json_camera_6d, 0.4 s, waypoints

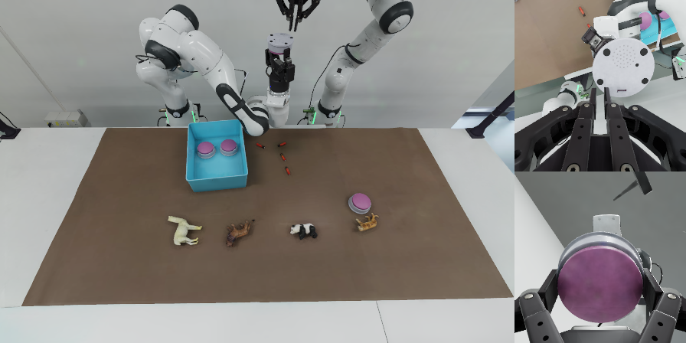R 73 -412 788, -6 -57 -82, 52 68 -51, 79. L 113 -452 758, -3 57 82, -96 -24 14, 12. Camera 891, 2 -58 -81
{"right": {"position": [0.073, -0.412, 0.788], "rotation": [-0.851, 0.459, -0.255, 0.521, 0.682, -0.512], "gripper": 0.079}, "left": {"position": [0.113, -0.452, 0.758], "rotation": [-0.278, 0.785, -0.553, -0.960, -0.244, 0.136], "gripper": 0.012}}

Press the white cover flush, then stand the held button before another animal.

{"right": {"position": [0.075, -0.405, 0.798], "rotation": [-0.849, 0.451, -0.276, 0.528, 0.694, -0.489], "gripper": 0.039}, "left": {"position": [0.187, -0.428, 0.739], "rotation": [-0.264, 0.774, -0.575, -0.964, -0.226, 0.139], "gripper": 0.012}}
